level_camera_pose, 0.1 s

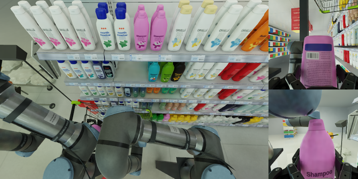R -260 737 140, -99 3 17, 17 0 99, 78. L -247 776 140, 97 15 -17, 17 0 99, 87. Camera 755, -2 85 52, 100 2 0
R435684285401503517517500599078 L438694285597515483517500599087

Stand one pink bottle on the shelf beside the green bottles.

R435684285401503517517500599038 L433693286597515483517500598088
